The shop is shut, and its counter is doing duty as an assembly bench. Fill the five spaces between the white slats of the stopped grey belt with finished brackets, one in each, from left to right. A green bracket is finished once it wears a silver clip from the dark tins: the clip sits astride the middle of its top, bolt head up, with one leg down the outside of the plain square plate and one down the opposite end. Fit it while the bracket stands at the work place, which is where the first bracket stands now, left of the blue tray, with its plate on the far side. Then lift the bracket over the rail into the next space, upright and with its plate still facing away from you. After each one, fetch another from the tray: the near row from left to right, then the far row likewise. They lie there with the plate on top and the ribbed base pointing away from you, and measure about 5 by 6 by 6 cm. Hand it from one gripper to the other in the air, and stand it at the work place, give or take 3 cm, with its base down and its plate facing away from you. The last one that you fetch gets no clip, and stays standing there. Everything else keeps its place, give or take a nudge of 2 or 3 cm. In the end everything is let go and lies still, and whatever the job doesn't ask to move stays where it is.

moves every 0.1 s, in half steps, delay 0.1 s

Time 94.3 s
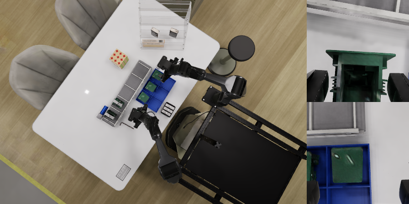C587 R514756310460589521553504585069 L472780245455587521542500591050

R495508532517496501500 L485490491495502511490
R494508530516496499500 L485490491494502509490
R495510529516496499500 L485488491494502509490
R495508529516496499500 L485488491493504512490
R494508530516496499500 L485488491493502512490
R494510530516496499500 L485488491494502509490
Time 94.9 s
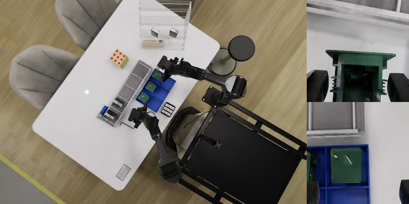C587 R514756310460589521553503585069 L472781245455587521542500591050

R495510529516496499500 L483490489494502509490
R495508529516496499500 L483490489494502509490
R495508529516496499500 L485488491494502509490
R495510529516496499500 L485490491494502509490
R495510529516496499500 L486508490492504510490
R494510530516496499500 L490528488491504511490
R494508530516496499500 L490538488491504511490
R495510529516496499500 L487536487492504510490
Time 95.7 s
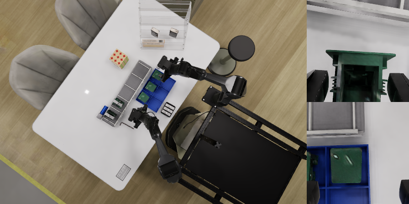C587 R514756310460589521553503585069 L472784244454587520542501591050

R495508529516496499500 L487526492492506510490
R494508530516496499500 L488518493494506509490
R494510530516496499500 L488506493494504509490
R495510529516496499500 L487498492494504509490
R495508529516496499500 L487496492492504510514
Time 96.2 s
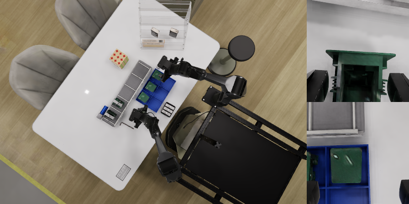C587 R514756310460589521553503585069 L472790244454587520543501591050

R495510529516496499500 L487496492492504510514
R495510529516496499500 L488496489492502510511
R494510530516496499500 L489494491494502509500
R494510530516496499500 L489494491494504509500
R495508529516496499500 L489494491494504509500
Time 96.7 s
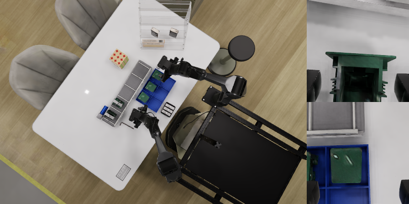C587 R514756310460589521553503585069 L472790244454586520542501591063

R495510529516496499500 L489494491491504508500
R494510530516496499500 L502470482491502508500
R495510529516496499500 L516446473491502508500
R494508530516496499500 L528424467491502508500
R494508530516496499500 L533414464491504508500
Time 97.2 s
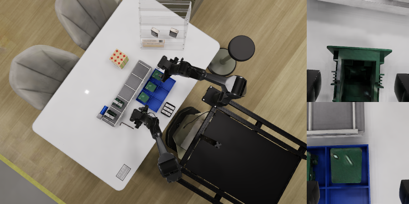C587 R514756310460589521553503585069 L474787243454586520542501591063

R495510529516496499500 L537432473490518507500
R495508529516496499500 L541452482490532507500
R494508530516496499500 L540476488487542506500
R494510530516496499500 L538492492487546506500
R495510529516496499500 L536498496489548505500
